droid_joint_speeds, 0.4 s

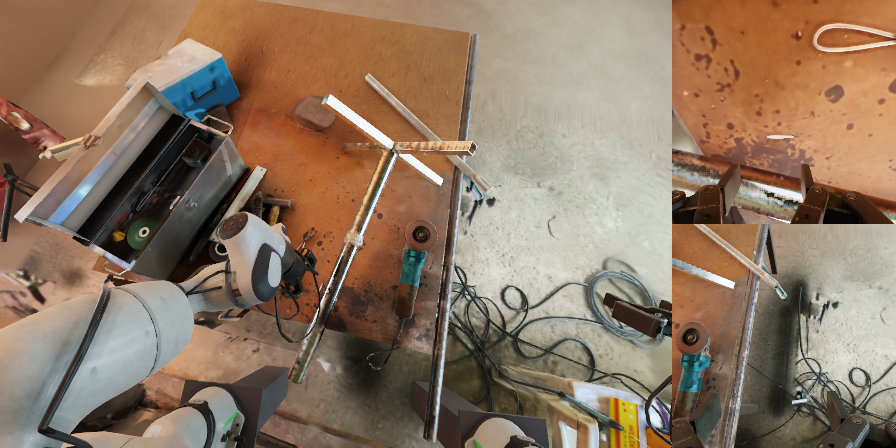R joints -6 -65 -7 -162 0 125 -9, 348 -445 413, 50 2 -87, -4 -100 -4, 88. L joints -2 8 -23 -146 -40 148 -59, 375 151 89, -14 -35 -93, 94 -35 -1, 55. Camera 266 43 934, 33 5 -94, 9 -100 -3

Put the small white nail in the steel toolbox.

[0.00, 0.00, 0.00, 0.00, 0.00, 0.00, 0.00, 0.00, -0.02, 0.08, -0.02, 0.01, -0.03, 0.08, 0.01, 0.37]
